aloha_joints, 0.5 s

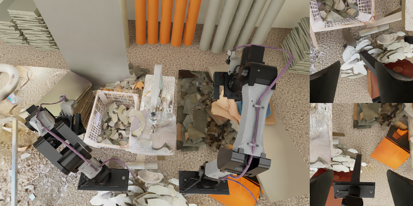R joints -11 86 109 -88 -6 -10, 274 -271 814, 43 2 -90, 0 -100 -2, 87. L joints 52 89 57 -57 35 60, 206 373 592, 47 -34 -82, -21 -94 27, 56. Camera -123 7 1436, 50 0 -86, 3 -100 1
[0.903, 1.545, 0.996, -1.001, 0.615, 1.041, 0.65, -0.195, 1.505, 1.909, -1.535, -0.108, -0.171, 1.00]

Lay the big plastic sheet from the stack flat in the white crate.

[1.024, 1.694, 0.885, -0.812, 0.702, 1.229, 0.65, -0.195, 1.505, 1.909, -1.535, -0.108, -0.171, 1.00]
